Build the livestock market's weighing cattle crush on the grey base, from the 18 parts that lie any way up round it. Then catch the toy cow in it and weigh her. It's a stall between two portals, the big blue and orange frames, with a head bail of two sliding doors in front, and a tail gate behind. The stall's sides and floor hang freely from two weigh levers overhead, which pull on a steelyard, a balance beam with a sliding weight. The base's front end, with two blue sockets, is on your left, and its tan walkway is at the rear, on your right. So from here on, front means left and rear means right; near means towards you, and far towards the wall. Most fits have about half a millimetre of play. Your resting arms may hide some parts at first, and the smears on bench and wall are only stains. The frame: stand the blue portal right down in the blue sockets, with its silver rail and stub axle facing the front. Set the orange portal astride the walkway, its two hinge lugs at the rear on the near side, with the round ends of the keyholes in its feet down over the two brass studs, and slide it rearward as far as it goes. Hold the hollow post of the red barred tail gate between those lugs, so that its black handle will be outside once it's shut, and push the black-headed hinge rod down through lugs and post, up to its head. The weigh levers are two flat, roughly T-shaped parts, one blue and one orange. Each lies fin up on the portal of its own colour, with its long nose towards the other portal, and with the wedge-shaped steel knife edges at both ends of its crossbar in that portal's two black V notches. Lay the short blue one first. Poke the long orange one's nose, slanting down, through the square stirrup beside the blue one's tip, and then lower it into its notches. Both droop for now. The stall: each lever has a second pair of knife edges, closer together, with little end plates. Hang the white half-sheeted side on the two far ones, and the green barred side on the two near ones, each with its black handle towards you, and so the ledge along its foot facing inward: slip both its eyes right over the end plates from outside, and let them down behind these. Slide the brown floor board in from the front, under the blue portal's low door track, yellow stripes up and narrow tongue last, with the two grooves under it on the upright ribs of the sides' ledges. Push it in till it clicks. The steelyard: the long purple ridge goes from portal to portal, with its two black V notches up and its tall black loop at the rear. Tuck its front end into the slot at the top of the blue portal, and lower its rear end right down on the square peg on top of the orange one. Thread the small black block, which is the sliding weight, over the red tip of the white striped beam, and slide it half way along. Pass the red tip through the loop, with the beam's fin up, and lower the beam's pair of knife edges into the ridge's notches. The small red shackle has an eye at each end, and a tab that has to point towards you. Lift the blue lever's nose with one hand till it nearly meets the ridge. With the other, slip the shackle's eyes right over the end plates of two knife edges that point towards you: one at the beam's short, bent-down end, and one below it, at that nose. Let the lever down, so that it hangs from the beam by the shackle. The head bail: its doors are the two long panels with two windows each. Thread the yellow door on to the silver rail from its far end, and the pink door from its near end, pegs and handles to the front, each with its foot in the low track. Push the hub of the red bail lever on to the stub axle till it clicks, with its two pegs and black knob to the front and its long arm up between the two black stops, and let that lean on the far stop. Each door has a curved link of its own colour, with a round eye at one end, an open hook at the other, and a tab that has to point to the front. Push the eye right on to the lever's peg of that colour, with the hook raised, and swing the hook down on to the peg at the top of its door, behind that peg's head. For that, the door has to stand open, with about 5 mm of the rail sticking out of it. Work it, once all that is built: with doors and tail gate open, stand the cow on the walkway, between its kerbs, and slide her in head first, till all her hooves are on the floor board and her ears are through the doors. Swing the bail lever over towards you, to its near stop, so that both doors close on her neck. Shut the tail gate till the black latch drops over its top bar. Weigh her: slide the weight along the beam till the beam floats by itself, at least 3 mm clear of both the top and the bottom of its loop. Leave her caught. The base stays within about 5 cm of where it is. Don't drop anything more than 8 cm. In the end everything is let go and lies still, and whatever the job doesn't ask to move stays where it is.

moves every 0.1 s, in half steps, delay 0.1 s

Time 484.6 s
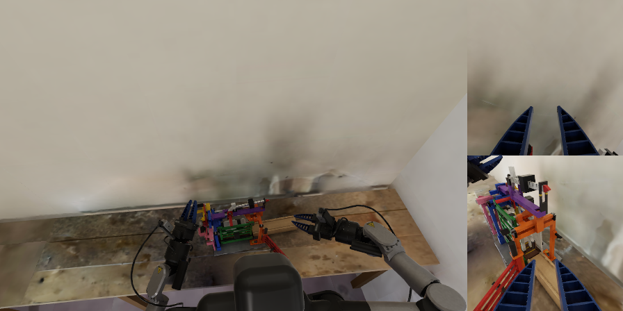C550 R556742364415530543546501589024e631694274 L452722376531467589567441455029e411760253

R519484487500508500500 L473560481490532499500
R521482485500508500500 L475556489488536499500
R523480485500510498500 L476556495488538501500
R527478481500512498500 L482544501488542501500
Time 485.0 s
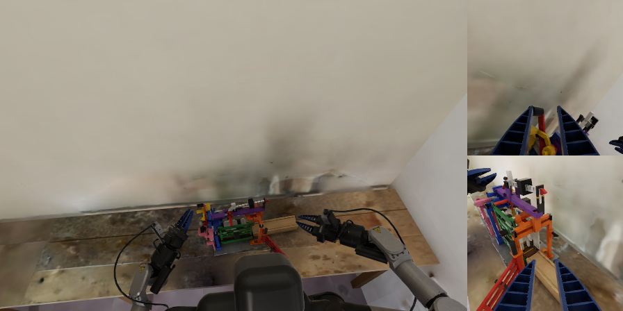C550 R560739362418530548551502586024e631695266 L448733372553472580552437443029e403753251

R529478479502514498500 L488536505484546501500
R529482479500516498500 L495520514484546503500
R527486481500518498500 L501508518484546503500
R519492487500514498500 L519496525492528502500
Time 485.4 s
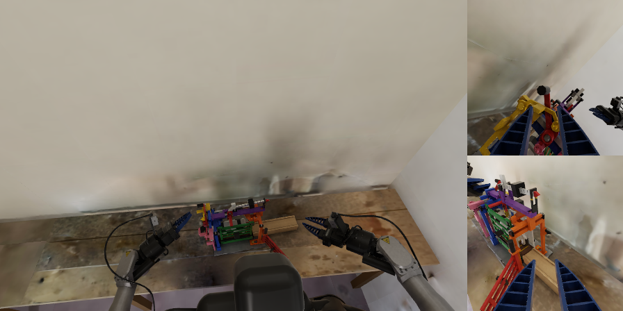C550 R566735358424531556560501580024e630695255 L447740372578481560531429436029e395744264

R512498491500510498500 L532490532498508502500
R506500494 L525496517
L510498504
hold
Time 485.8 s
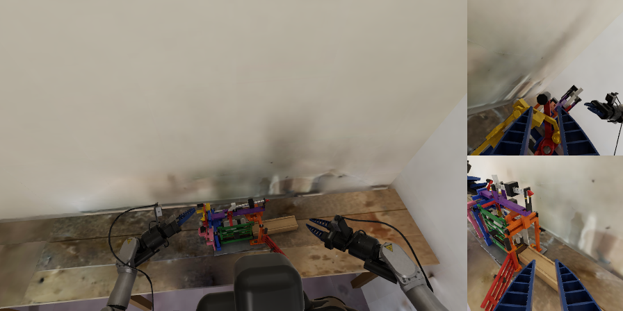C550 R569734357428532561564500576024e628695249 L451739377583483554527428436029e395742274

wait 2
L516496509
L529492517
L537486516504500500500
L539486516506500502500
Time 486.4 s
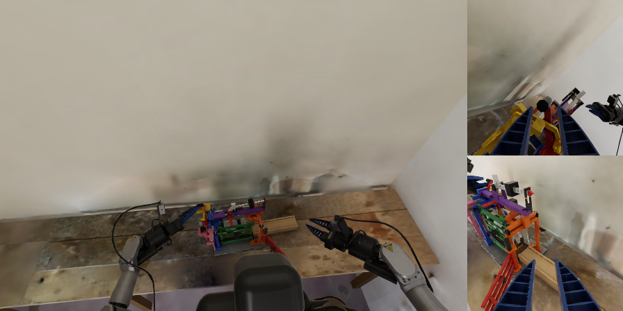C550 R569734357428532561564500576024e628695249 L455738379582483554527428436029e395742276

L528482495519498511500
L515476479531494520500
L505480472533492522500
L504486470533494524500
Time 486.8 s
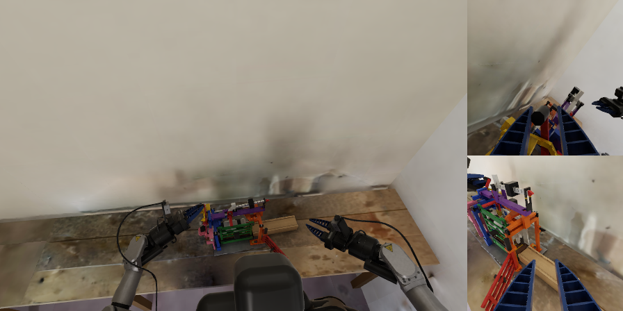C550 R569734357428532561564500576024e628695249 L460734378582482554536443426030e396743275

L502490470533492522500
L501492472533492522500
L503496472533492522500
L503496472535492522500
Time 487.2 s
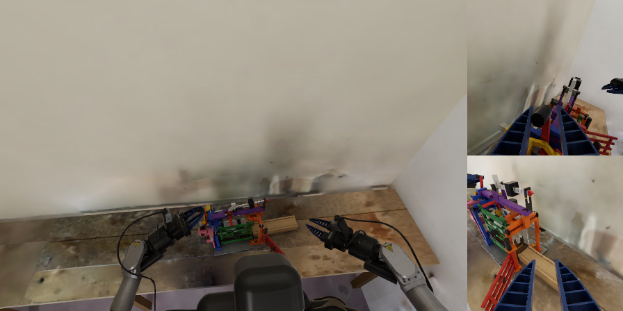C550 R569734357428532561564500576024e628695249 L461732372583483554548470417030e396745269

L502500470533494522500
L502502470533494522500
L503504472533492522500
L503506472533492522500
